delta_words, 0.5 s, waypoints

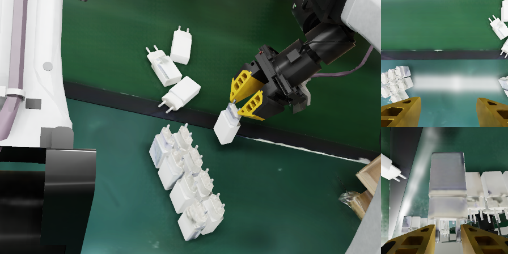R 248 580 478, -54 81 -23, 38 -1 -92, 21. L -60 396 458, 3 88 48, 100 0 -7, 47. Camera 704, 22 79 57, 96 -27 0

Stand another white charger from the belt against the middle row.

R left 9 up 1 near 8 tipnear 1 tipleft 2 close 21 L right 0 tipaway 0 open 1
